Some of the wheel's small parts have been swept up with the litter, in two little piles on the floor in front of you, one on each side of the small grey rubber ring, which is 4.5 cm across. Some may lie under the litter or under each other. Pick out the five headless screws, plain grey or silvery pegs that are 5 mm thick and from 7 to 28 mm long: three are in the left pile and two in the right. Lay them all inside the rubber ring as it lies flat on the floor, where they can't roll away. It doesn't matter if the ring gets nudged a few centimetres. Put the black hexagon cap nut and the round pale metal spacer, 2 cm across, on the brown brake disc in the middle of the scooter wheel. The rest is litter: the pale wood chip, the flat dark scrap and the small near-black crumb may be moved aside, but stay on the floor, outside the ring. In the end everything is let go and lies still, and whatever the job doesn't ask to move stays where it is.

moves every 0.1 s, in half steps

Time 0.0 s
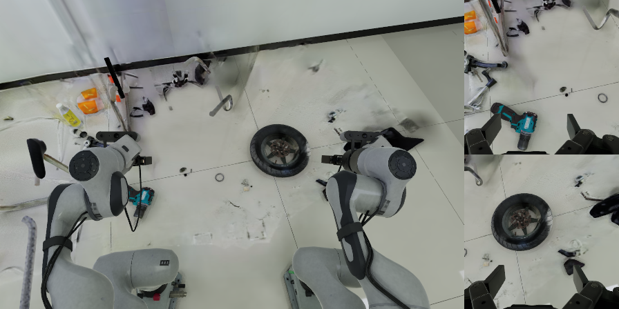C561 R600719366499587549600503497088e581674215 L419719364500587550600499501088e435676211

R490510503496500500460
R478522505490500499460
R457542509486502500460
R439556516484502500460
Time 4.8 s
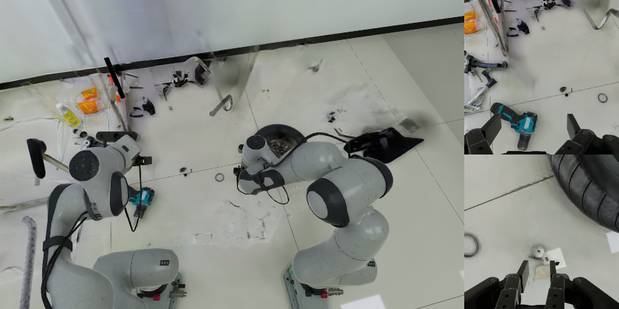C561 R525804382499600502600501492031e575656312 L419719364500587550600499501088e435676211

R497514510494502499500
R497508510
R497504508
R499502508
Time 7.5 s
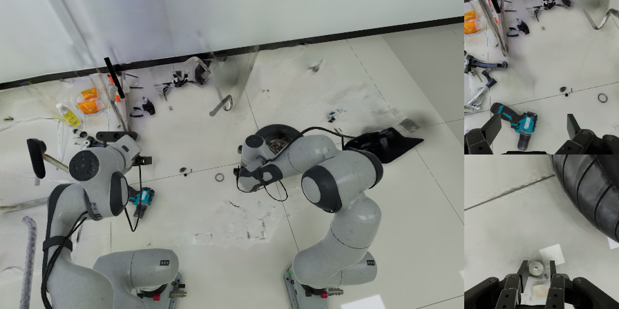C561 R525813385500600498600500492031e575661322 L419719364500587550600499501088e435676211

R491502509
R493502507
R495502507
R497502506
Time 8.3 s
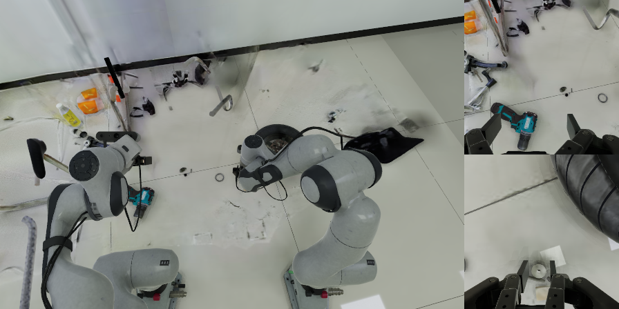C561 R524813386500600499600500491031e574662323 L419719364500587550600499501088e435676211

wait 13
R500502500
R500504500
R500504500
R500506500
R500506500
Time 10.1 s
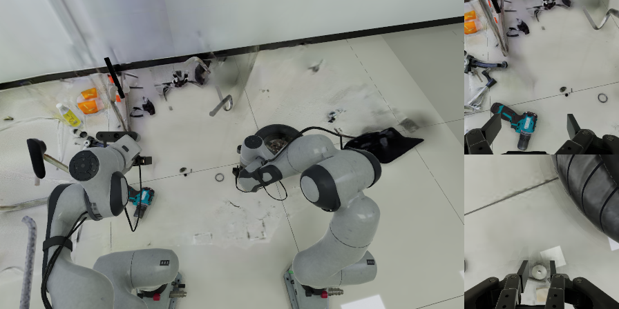C561 R524814386500600500600500491031e574662323 L419719364500587550600499501088e435676211

R500506500
R500504500
R500504500
R500504502
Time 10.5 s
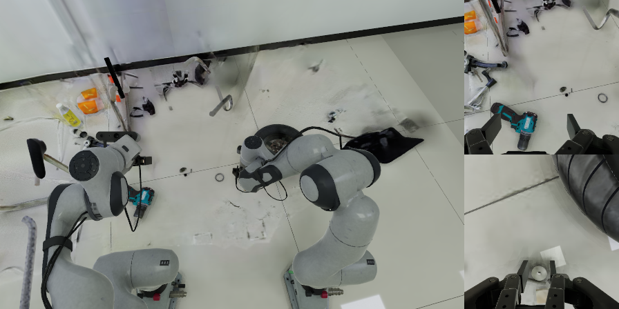C561 R524815386500600500600500491031e574662323 L419719364500587550600499501088e435676211

R500504502
R500506502
R500506500
R500506500
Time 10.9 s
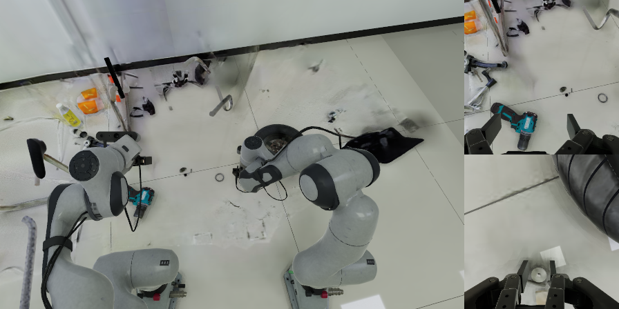C561 R524815386500600500600500491031e574663324 L419719364500587550600499501088e435676211

R500506500
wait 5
R500504498
R500504498
R500504498
R500504498
hold
R500504498
R500504498
R500504498
R500500498
R500494498
R500496498
R500496498
R500496498500500500469
R500496498500500500469
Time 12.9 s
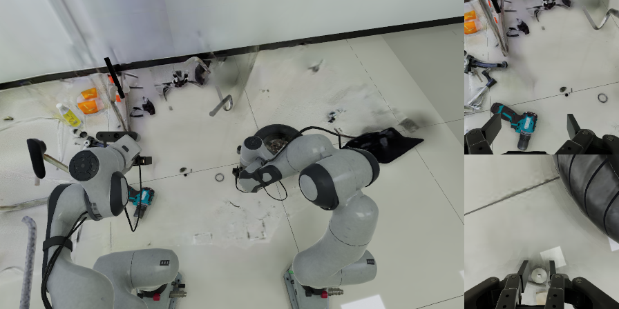C561 R524815387500600500600500491025e574663324 L419720364500587550600499501088e435676211

R502482498500500500470
R501470496500500500481
R508442501500500500481
R513416504498500500481
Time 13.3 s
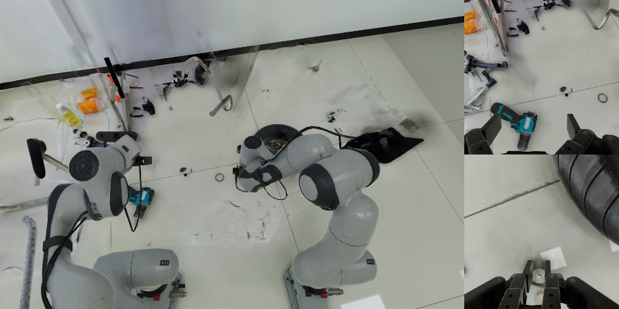C561 R524814387500600501600500491019e574662323 L419720364500587550600499501088e435676211

R540390517
R566374530
R585386538
R591406537
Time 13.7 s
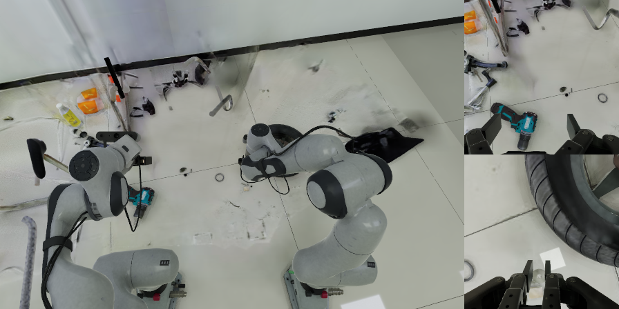C561 R532801395501600501599499489019e577658317 L419720364500587550600499501088e435676211

R585428532
R578452531
R577464533496496502490
R577472537496496502490
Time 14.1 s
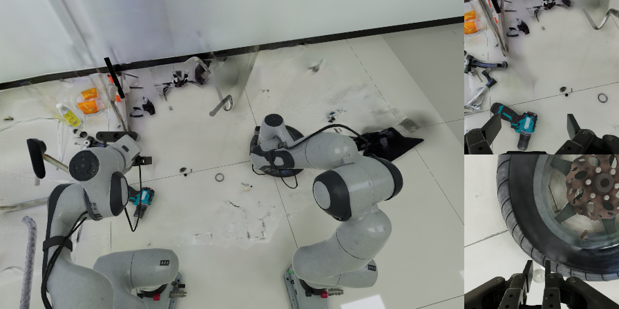C561 R545796402502600502599498489019e581656314 L419720364500587550600499501088e435676211

R577476539497496504490
R576480541495496505490
R574484545495496505490
R548488530495496505490
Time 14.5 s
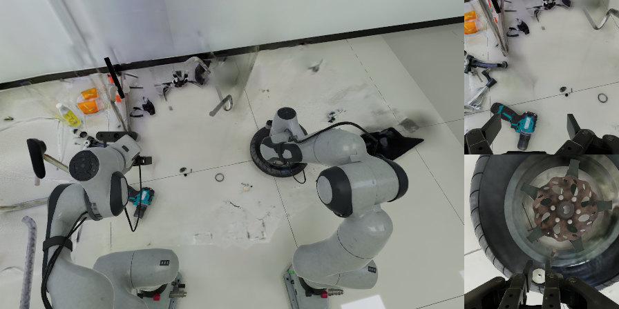C561 R558794409503600502599497489019e584657316 L419720364500587550600499501088e435676211

R546492533495494507490
R549492536495494507490
R555490538495494507490
R559494541495496507490
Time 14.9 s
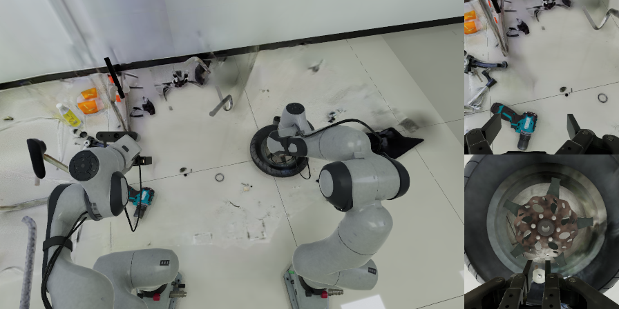C561 R567795415503600502599498489019e587659319 L419720364500587550600499501088e435676211

R555498538495496507490
R544502533495494507490
R525498521495494505490
R512504513497494504490
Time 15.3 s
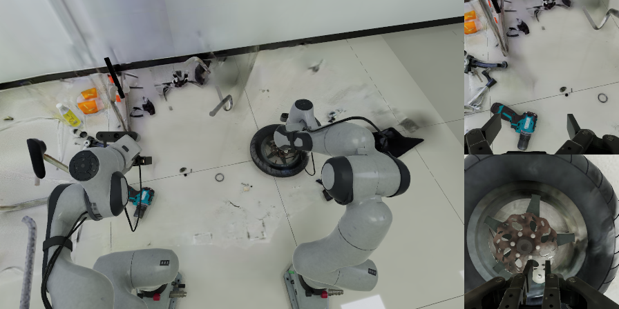C561 R575797420502600501599498488019e589661323 L419720364500587550600499501088e435676211

R503508508497494504490
R502510504497492504490
R505510505499492504490
R503502506499492504490
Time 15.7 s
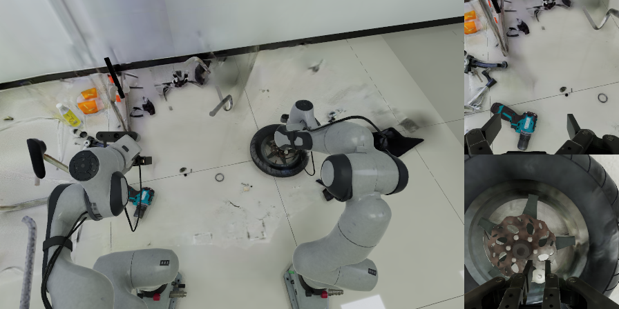C561 R575800420501600500599499488019e590663325 L419720364500587550600499501088e435676211

R501500506500492504490
R499500504500494502490
R499500504500494502490
R500500504500494502490
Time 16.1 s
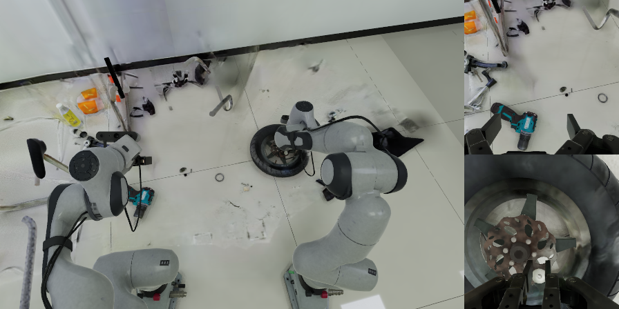C561 R575803420501600499599499488019e591664327 L419720364500587550600499501088e435676211

R499498504500494502490
R499496504502494502490
R499492504502492502490
R499492504502492502490
R499492504502494502490
R499492504500494502490
R498492502500494502490
R498492502500494502490
R498492502500494502490
R498492502500494502490
R498492502500494502490
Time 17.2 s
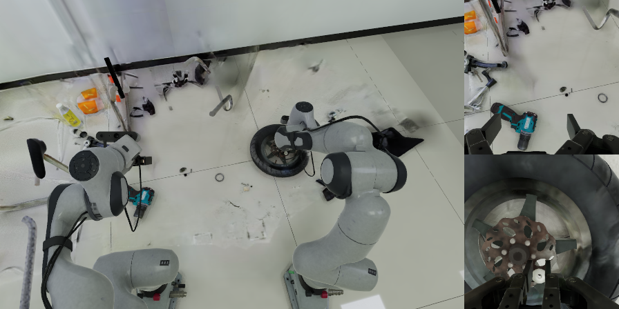C561 R576803421501600499599499489019e591665327 L419720364500587550600499501088e435676211

R498492502500494502490
R498492502
R498494502
R498494500
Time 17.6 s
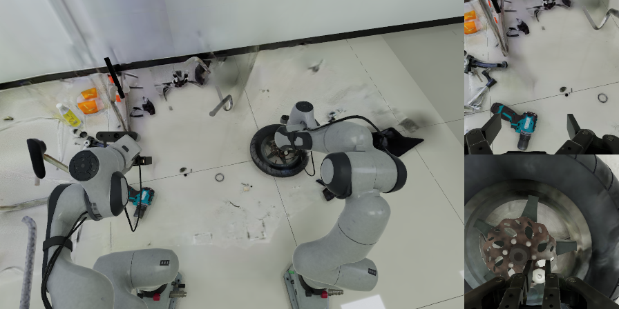C561 R576803421501600500600499491019e591665327 L419720364500587550600499501088e435676211

R498494500
R498496498
R498496498
R498496498
R498496498
R498494498
R498494498
R498494498
R498494498500500502514
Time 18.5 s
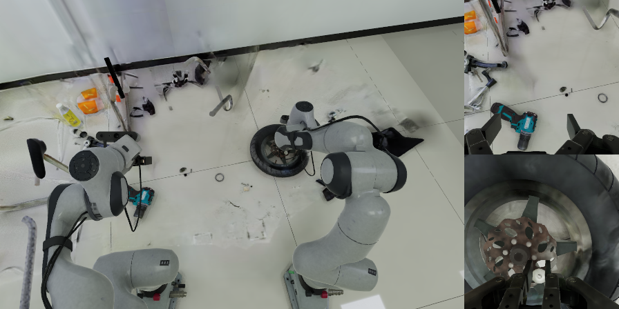C561 R576803421501600500600499491019e591665327 L419720364500587550600499501088e435676211

R498496498500500502510
R498496498500500502510
R498496498
R498496498
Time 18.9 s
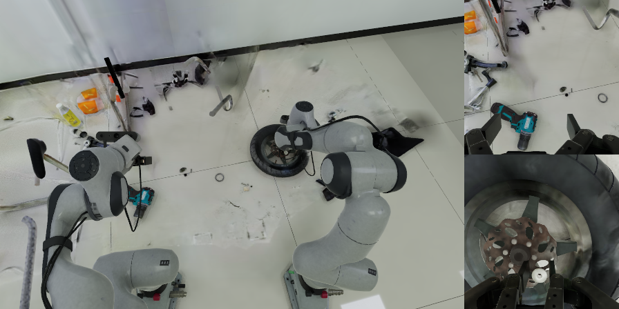C561 R576803421501600500600499492029e591665327 L419720364500587550600499501088e435676211

R498496498
R498496498
R498496498
R498496498
R500496498
R500496498
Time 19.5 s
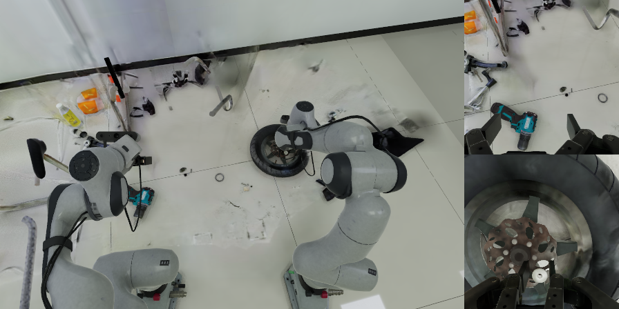C561 R575803421500600500600500491029e591665327 L419720364500587550600499501088e435676211

R500496498
R498482496500492500500
R498468496500484500500
R482450486500470500500
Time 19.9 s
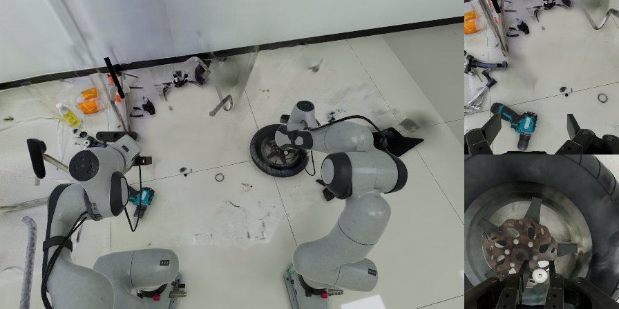C561 R575802422499600501600501496029e591664326 L419720364500587550600499501088e435676211

R466436472498460498500
R445444450498458498485
R432458436498460498485
R428476424498464498486
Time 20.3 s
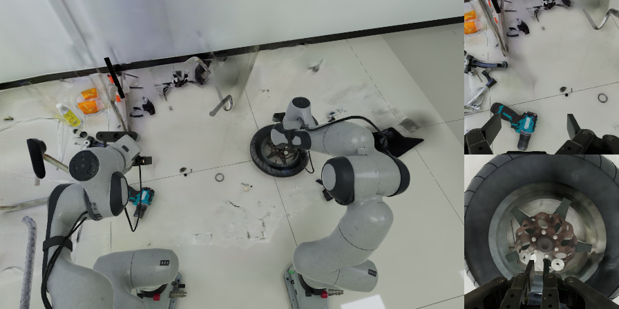C561 R567794419498600501599501517015e589661322 L419720364500587550600499501088e435676211

R429488416498464496500
R429494418498466496500
R428496420500466496500
R448496440501476496500
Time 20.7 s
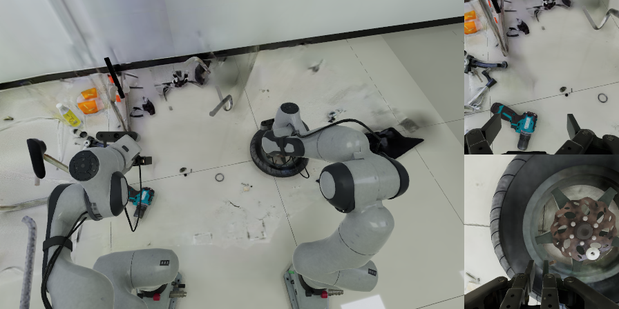C561 R555794410499600499594502534014e586658318 L419720364500587550600499501088e435676211

R448496442502476498500
R446496442502472498500
R436496435502468498500
R451494446502476498500
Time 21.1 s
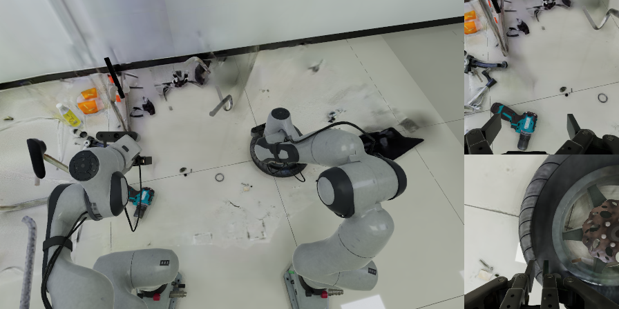C561 R546794403499600499588502547014e583657316 L419720364500587550600499501088e435676211

R447500444502476498500
R446504442502474498500
R438510437502470498500
R453508447501476496500
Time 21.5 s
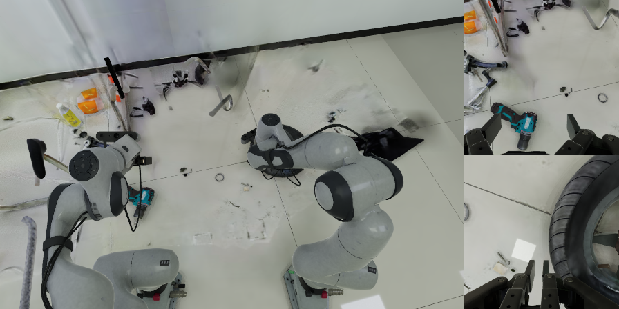C561 R536796396498600498581503558014e581656314 L419720364500587550600499501088e435676211

R453518447503474496500
R453526449503470496500
R453534449505466495500
R454542451503462496500
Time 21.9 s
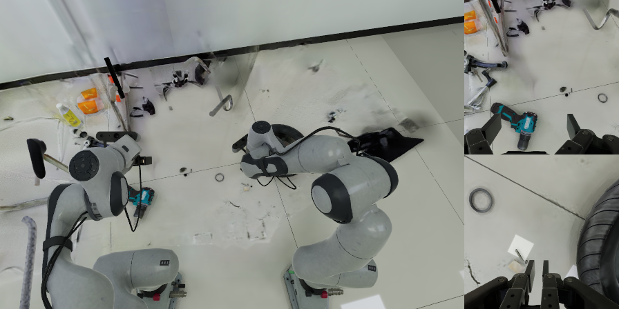C561 R528798390498600499573502569014e578656314 L419720364500587550600499501088e435676211

R456548457503462496500
R461548464501466496500
R473542477502474498500
R478540483502474498500
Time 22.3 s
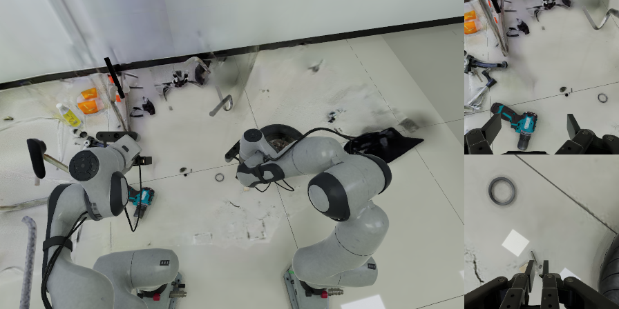C561 R522803384499600499561502579014e577657316 L419720364500587550600499501088e435676211

R484536488502474498500
R486532488502474498500
R487530490502476498500
R487528490502478498500
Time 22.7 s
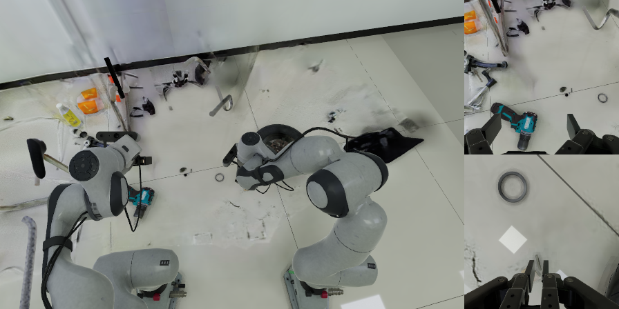C561 R520807383499600499552502585014e576659319 L419720364500587550600499501088e435676211

R489528493504472498500
R491528495504466498500
R494528497502464498500
R496524499502474498500
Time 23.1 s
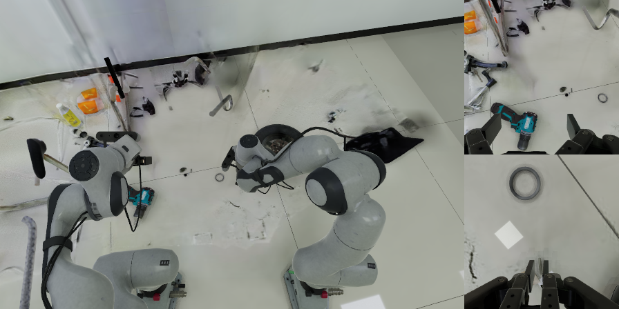C561 R519809382499600499540501592014e576660320 L419720364500587550600499501088e435676211

R496520500502484498500
R496514502502490498500
R499512504502494498500
R499510504502494498500
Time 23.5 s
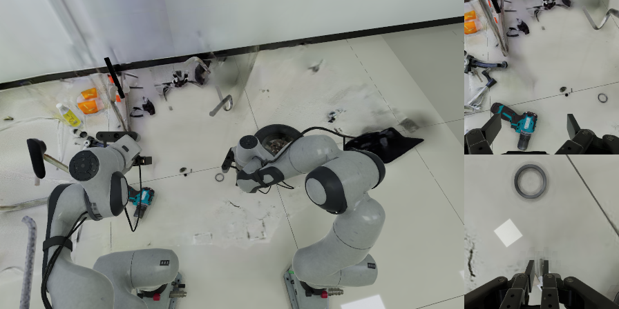C561 R519810381499600499536502593014e576660321 L419720364500587550600499501088e435676211

R499510504
R499510504
R499510504
R499512504
